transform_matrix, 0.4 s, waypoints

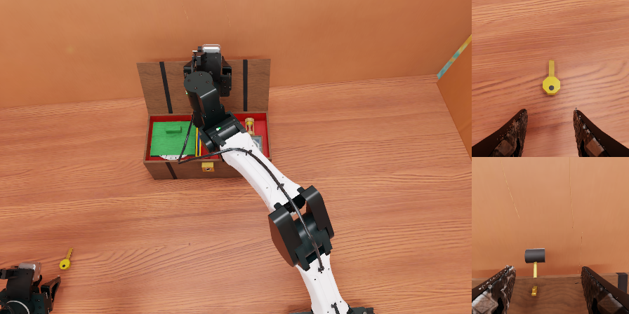R 617 -12 310, 99 -7 -11, -8 -100 -4, 59. L 163 442 66, 64 -11 -76, -17 -99 0, 48. Camera 62 -36 909, 43 -3 -90, -9 -100 -1
right matrix: 0.111 -0.077 0.991 0.617 -0.052 -0.996 -0.072 -0.012 0.992 -0.044 -0.115 0.310; gripper: 0.059
left matrix: 0.749 -0.171 0.640 0.163 -0.129 -0.985 -0.112 0.442 0.649 0.001 -0.761 0.066; gripper: 0.048

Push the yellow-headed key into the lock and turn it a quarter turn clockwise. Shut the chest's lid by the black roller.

right matrix: 0.064 -0.065 0.996 0.624 -0.012 -0.998 -0.064 0.005 0.998 -0.008 -0.065 0.297; gripper: 0.058
left matrix: 0.748 -0.171 0.641 0.163 -0.128 -0.985 -0.114 0.441 0.651 0.003 -0.759 0.066
